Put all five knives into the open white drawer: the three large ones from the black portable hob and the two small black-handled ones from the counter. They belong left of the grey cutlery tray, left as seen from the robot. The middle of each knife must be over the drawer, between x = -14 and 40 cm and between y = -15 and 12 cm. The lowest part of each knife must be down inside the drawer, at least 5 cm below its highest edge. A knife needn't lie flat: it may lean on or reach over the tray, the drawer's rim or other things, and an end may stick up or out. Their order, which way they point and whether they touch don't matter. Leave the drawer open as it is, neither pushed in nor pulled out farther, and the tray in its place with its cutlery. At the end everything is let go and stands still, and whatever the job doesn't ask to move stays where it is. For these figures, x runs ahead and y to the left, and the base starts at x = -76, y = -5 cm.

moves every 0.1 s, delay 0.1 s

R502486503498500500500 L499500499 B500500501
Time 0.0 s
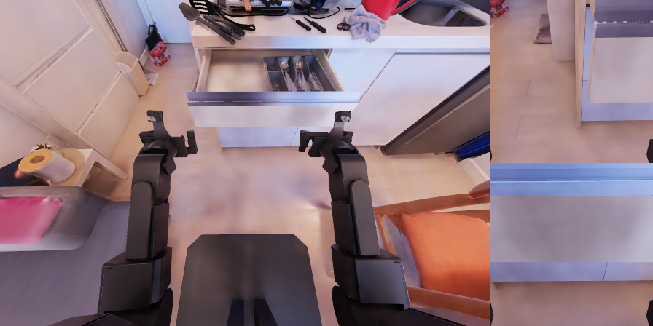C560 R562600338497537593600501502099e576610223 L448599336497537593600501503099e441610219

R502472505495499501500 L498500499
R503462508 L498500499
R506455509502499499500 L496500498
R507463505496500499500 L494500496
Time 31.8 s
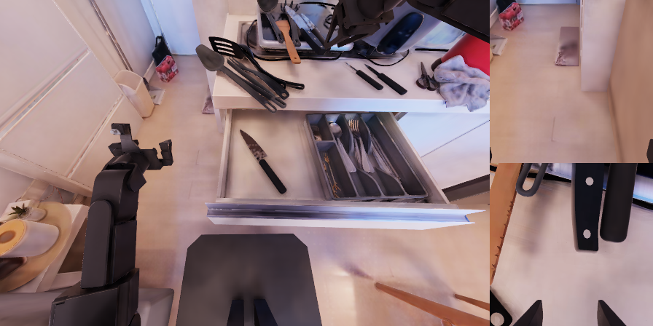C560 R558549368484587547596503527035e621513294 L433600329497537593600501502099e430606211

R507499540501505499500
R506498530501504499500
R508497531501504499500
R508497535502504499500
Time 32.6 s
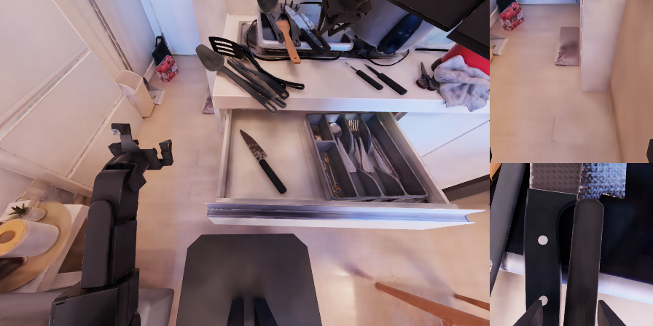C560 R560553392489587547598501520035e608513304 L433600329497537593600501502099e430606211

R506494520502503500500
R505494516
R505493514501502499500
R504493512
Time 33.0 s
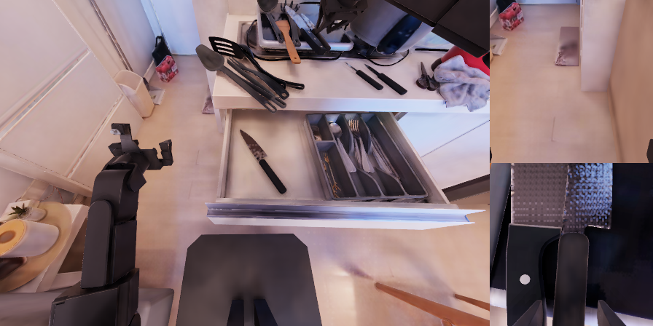C560 R561554398490587548598501518035e603513307 L433600329497537593600501502099e430606211

R503492511
R503492510
R504492510502502499500
R504492509502502499500
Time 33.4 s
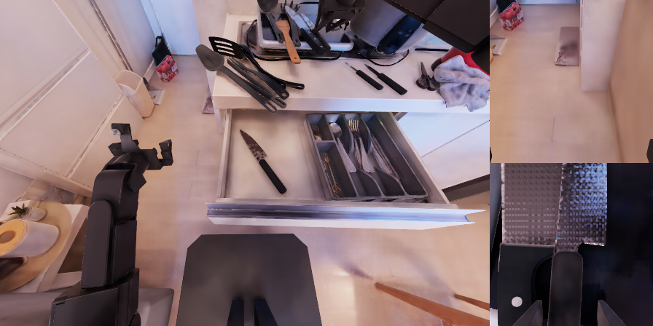C560 R562554402491587548599501517035e600512308 L433600329497537593600501502099e430606211

R502491506
R502491504
R502490502
R501491502
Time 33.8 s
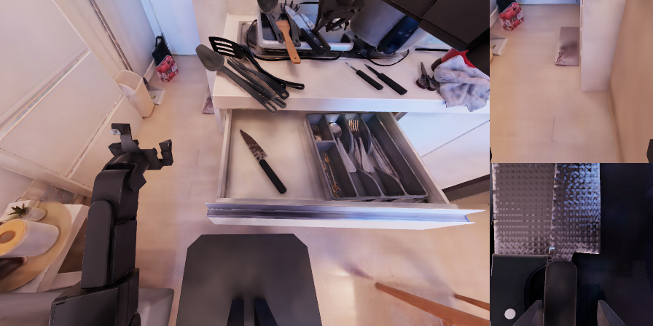C560 R562554403492587548599501516035e599512309 L433600329497537593600501502099e430606211

R501491502
R501491502
R500493501
R500497501
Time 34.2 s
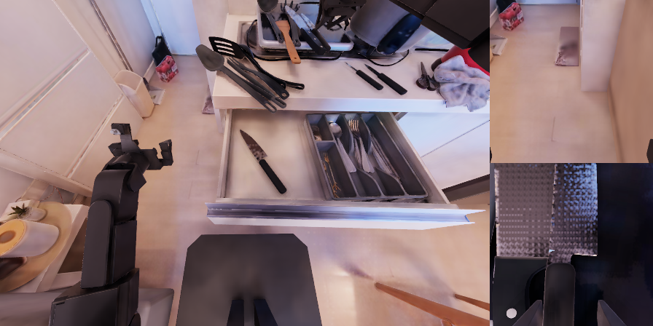C560 R562552404492587549599500516035e599512309 L433600329497537593600501502099e430606211

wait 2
R500502500
R499505500500502500500
R498507499
R496510498
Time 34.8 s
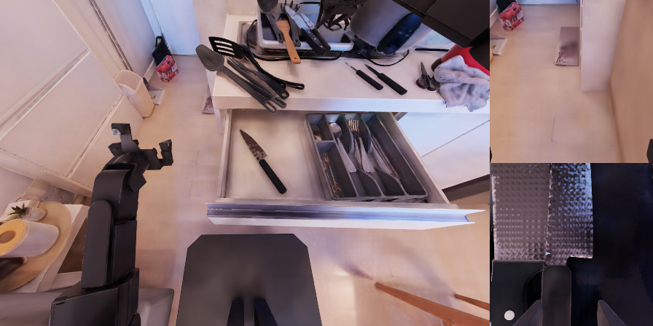C560 R563552404494586550599500513035e599511309 L433600329497537593600501502099e430606211

R496512498500500500500
R497512498
R497516497
R497517497
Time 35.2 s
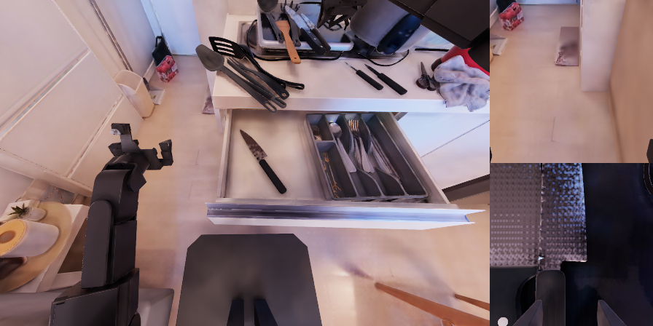C560 R564553405494586552599500512035e599512309 L433600329497537593600501502099e430606211

R498516497
R499516497
R499516497
R499516497
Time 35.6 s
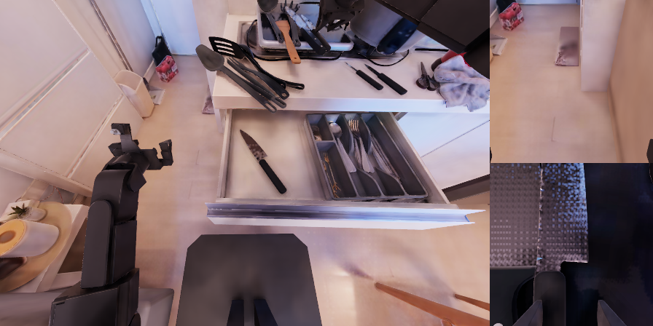C560 R564555405494585552599500512035e599513309 L433600329497537593600501502099e430606211

R499518496
R500521495
R499522495497500500500
R500500500500500500500
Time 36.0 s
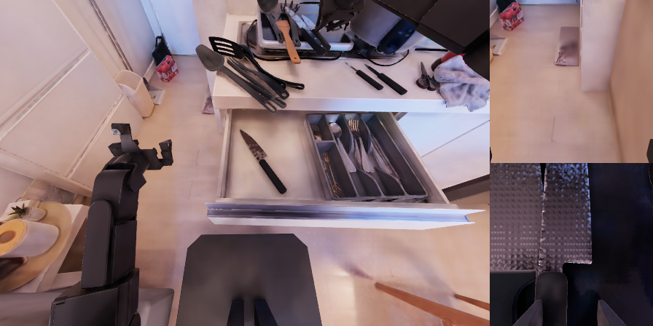C560 R564555406494585553599500512035e599513309 L433600329497537593600501502099e430606211

hold
hold
R498504498
R498500498
R499495499
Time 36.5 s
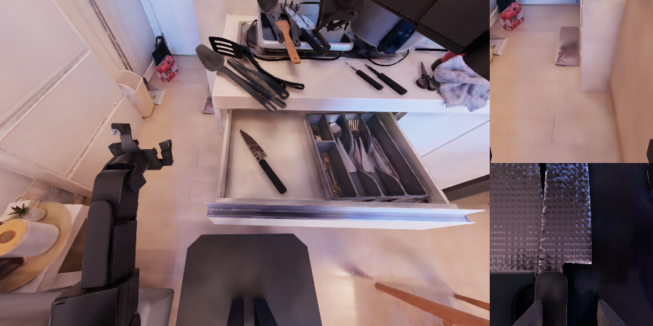C560 R564555406494585553599499512035e599513309 L433600329497537593600501502099e430606211

R498494497500501501500
R495494496
R493493495
R493492494500500501500
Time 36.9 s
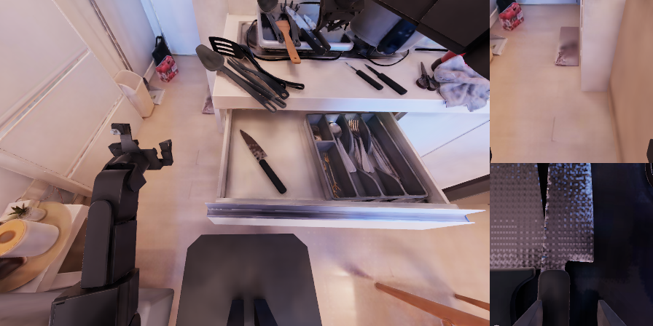C560 R563555405495585552600499510035e599513309 L433600329497537593600501502099e430606211

R496493496
R497494499
R499496499
R500496499
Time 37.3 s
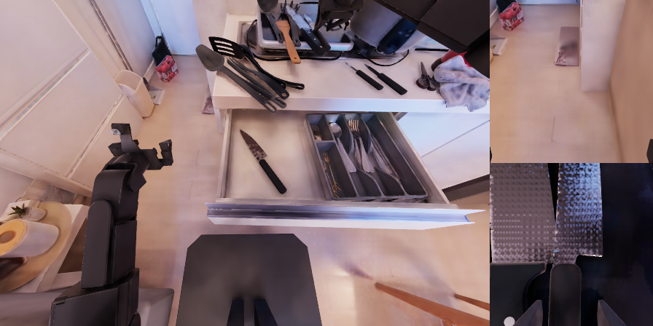C560 R562554404495585552600500509035e599513309 L433600329497537593600501502099e430606211

R500496499
R499496499
R499496500
R500497500
R501499500
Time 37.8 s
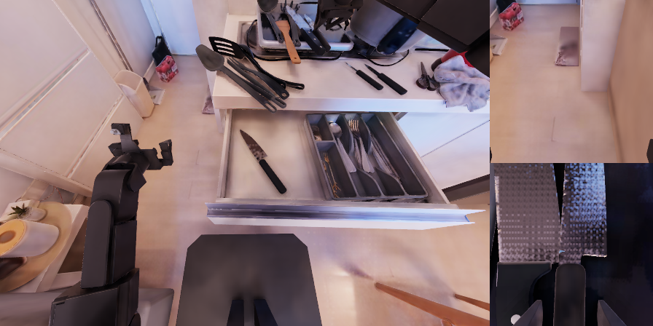C560 R561553404495585552599500510035e599513309 L433600329497537593600501502099e430606211

hold
hold
R502500500
hold
R502500500
R502500500
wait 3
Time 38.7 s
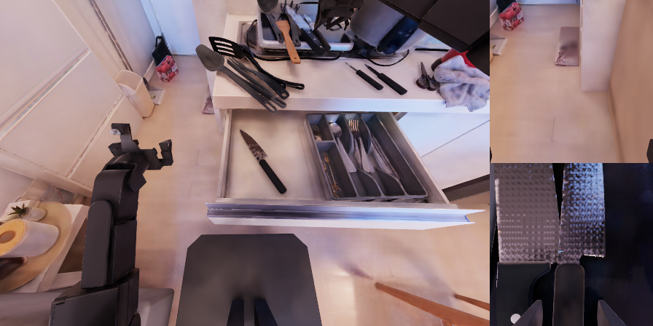C560 R562553404495585552600500510035e599512309 L433600329497537593600501502099e430606211

hold
R501502500
R501503500499502500500
R502505500498503499500
R501507500497502499500
R499509501
R498511501
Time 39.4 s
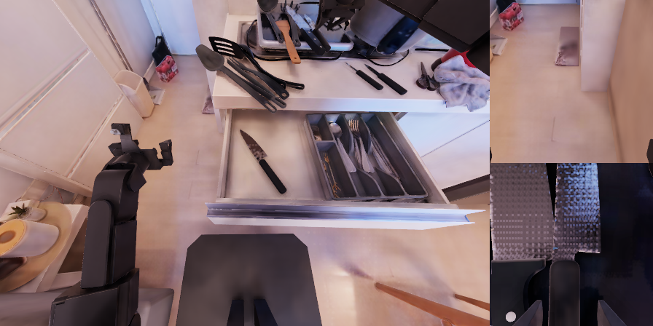C560 R563553403496586551600500508035e599512309 L433600329497537593600501502099e430606211

R498513501
R498515501
R498516500
R498518500
